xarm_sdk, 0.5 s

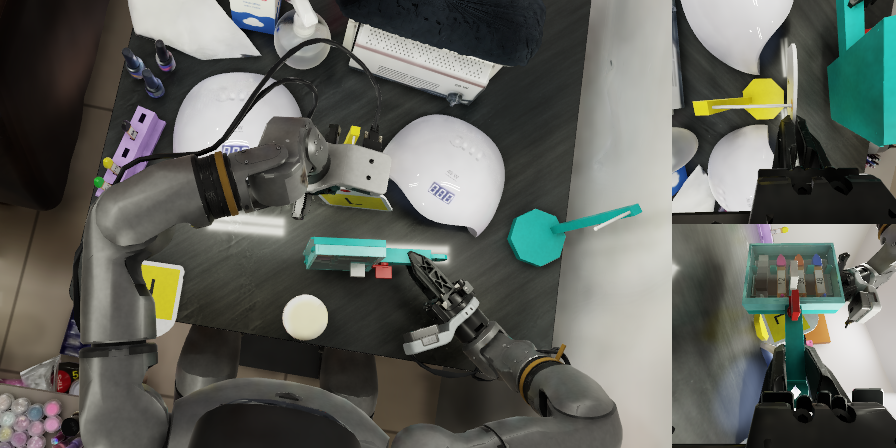R 231 -150 88, 64 77 -7, 13 -2 99, 18. L 302 -19 123, -2 -35 -94, -100 -1 2, 3. Camera 146 30 859, 15 -9 -99, 17 -98 11
right.set_servo_cartesian([231.2, -150.3, 88.4, 93.8, -6.6, 139.8])
right.set_gripper_position(187)
left.set_servo_cartesian([302.3, -19.3, 123.4, 178.7, -20.2, -89.1])
left.set_gripper_position(29)

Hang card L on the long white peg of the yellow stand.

right.set_servo_cartesian([231.3, -150.2, 88.5, 93.8, -6.6, 139.8])
right.set_gripper_position(0)
left.set_servo_cartesian([302.2, -19.9, 126.4, 180.0, -20.1, -89.4])
left.set_gripper_position(0)
